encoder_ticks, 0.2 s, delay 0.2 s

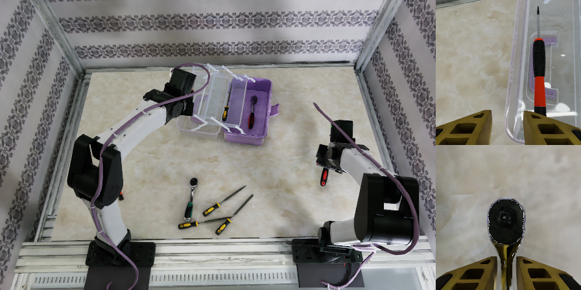R joints -6 80 37 -22 5 12, 288 -357 41, 39 -15 -91, -35 -94 1, 14. L joints -25 105 85 -33 -20 -14, 447 136 167, 65 5 -75, -8 -99 -14, 22. Camera -170 2 965, 49 1 -87, -1 -100 -2
1978,2959,2466,1793,2109,2181,14,1763,3242,3010,1668,1819,1890,22

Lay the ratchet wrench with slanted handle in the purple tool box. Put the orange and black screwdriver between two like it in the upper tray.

2049,2990,2651,1618,2088,2241,0,1787,3091,2835,1653,1824,1817,26
